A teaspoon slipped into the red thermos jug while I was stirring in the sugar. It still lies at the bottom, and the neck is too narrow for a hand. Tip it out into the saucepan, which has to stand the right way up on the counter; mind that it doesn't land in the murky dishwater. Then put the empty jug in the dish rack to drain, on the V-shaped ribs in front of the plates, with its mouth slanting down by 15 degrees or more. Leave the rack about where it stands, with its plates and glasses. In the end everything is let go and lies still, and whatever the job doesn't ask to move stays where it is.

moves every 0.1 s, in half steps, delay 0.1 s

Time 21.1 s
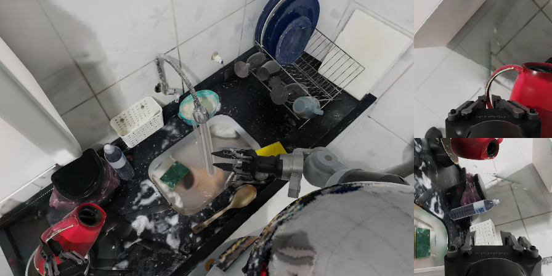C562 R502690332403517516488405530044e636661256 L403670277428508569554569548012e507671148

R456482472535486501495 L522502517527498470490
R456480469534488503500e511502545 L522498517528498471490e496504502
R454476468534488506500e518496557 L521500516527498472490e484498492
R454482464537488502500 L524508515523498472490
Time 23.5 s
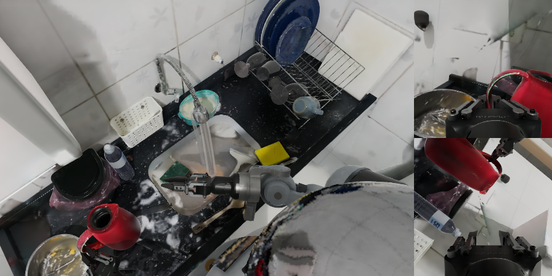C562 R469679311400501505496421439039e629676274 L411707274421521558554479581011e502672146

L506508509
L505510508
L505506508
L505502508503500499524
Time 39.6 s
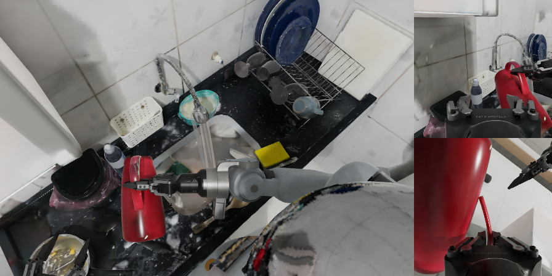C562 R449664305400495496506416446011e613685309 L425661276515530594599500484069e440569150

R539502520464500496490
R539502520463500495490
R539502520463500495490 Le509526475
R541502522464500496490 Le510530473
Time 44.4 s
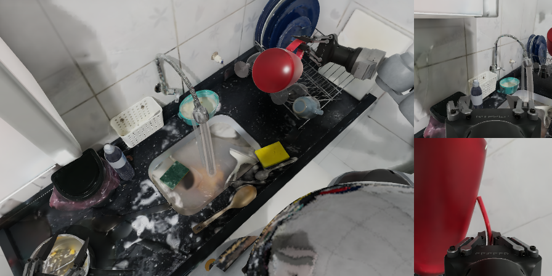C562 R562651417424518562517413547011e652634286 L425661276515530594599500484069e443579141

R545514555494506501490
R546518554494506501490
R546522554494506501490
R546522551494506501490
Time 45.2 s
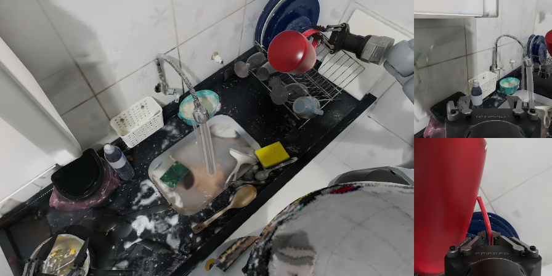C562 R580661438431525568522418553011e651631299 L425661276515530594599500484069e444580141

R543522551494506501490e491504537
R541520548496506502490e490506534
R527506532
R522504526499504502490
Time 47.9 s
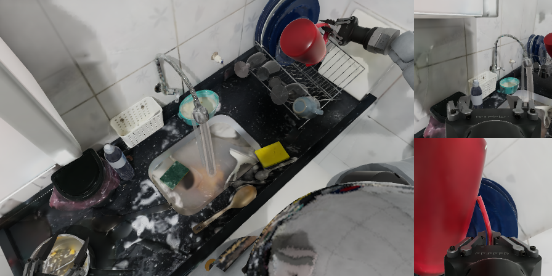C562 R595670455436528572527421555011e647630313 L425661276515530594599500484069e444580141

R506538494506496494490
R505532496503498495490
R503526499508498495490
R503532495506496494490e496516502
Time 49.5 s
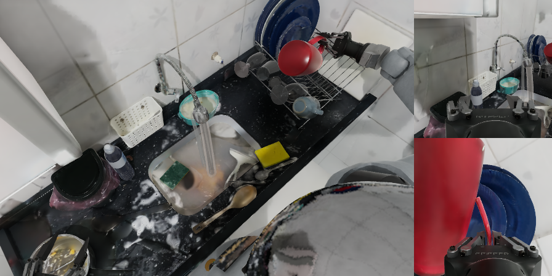C562 R596683454435525572520415548021e645635315 L425661276515530594599500484069e444580141

R503512495498500499505
R503512495
R504512498
R503506499
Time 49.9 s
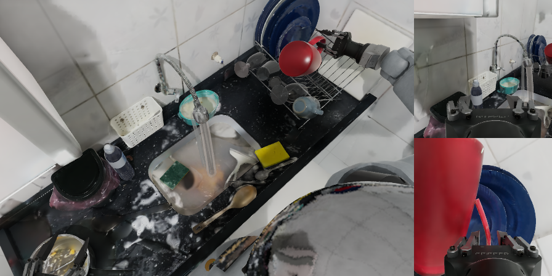C562 R596683454435525572520415548032e645635315 L425661276515530594599500484069e444580141

hold
hold
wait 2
R519494479
R536486459
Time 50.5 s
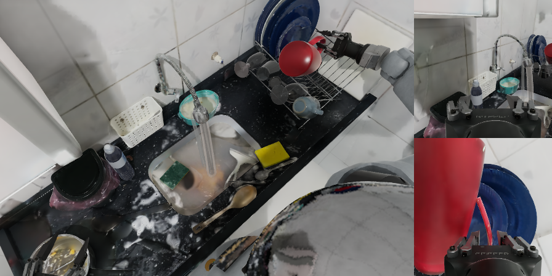C562 R596684454435525572520415548032e645635315 L425661276515530594599500484069e444580141

R549478450
R544472450
R541460455500500500511e511518443
R539454458500500500511e509516446
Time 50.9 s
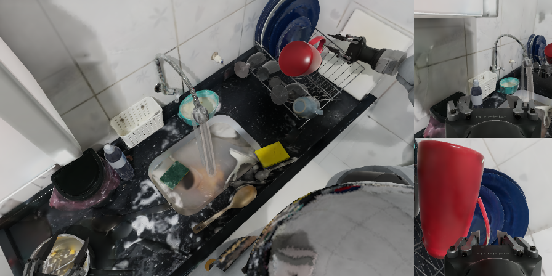C562 R605680444435526571519415549033e648637303 L425661276515530594599500484069e444580141

R537444464503502502516
R535448461502502501511
R536450459500500500515
R538448460501500498510
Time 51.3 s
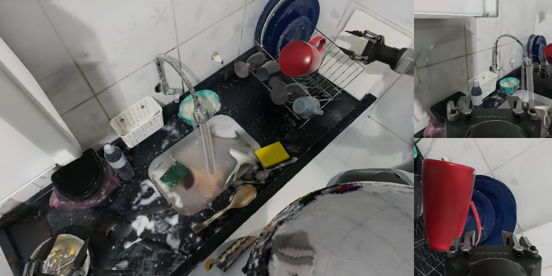C562 R613670435435526571520415549051e650638294 L425661276515530594599500484069e444580141

R522468476503500499506e499514476
R507488493e497518491
R497496501
hold
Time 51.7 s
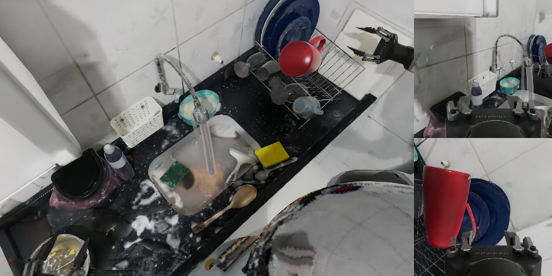C562 R617664431435526572519414548059e650639289 L425661276515530594599500484069e444580141

hold
hold
hold
hold
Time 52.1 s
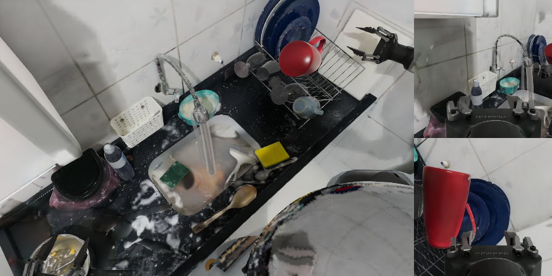C562 R617664431435526572519414548059e650639289 L425661276515530594599500484069e444580141

hold
hold
hold
hold
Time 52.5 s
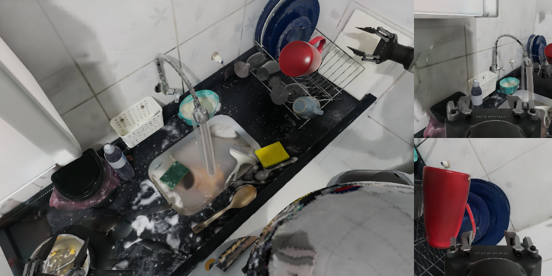C562 R617664431435525572519414548059e650639289 L425661276515530594599500484069e444580141

hold
hold
hold
hold
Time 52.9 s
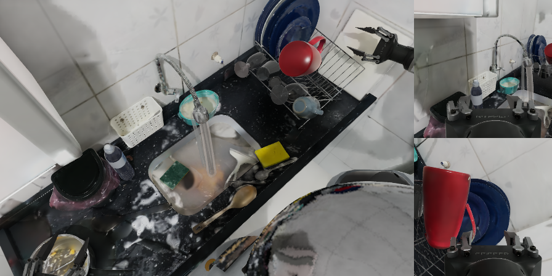C562 R617664431435525572519414548059e650639289 L425661276515530594599500484069e444580141

done
